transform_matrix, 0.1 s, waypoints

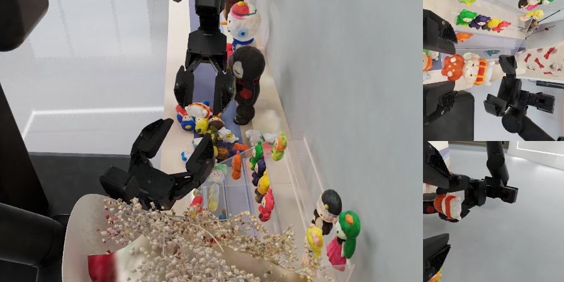R 280 -48 200, 43 84 34, 90 -44 -5, 72. L 298 32 177, -5 -77 -63, -100 3 4, 44. Camera 336 -638 681, -2 75 -66, 100 3 0
right matrix: -0.110 0.898 0.426 0.280 -0.324 -0.437 0.839 -0.048 0.940 -0.045 0.339 0.200; gripper: 0.072
left matrix: 0.010 -0.999 -0.051 0.298 -0.632 0.034 -0.774 0.032 0.775 0.040 -0.631 0.177; gripper: 0.044

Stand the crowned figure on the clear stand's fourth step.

right matrix: -0.111 0.899 0.424 0.279 -0.324 -0.436 0.839 -0.048 0.940 -0.044 0.339 0.200; gripper: 0.070
left matrix: -0.036 -0.989 -0.141 0.301 -0.554 0.137 -0.821 0.017 0.832 0.048 -0.553 0.181; gripper: 0.037
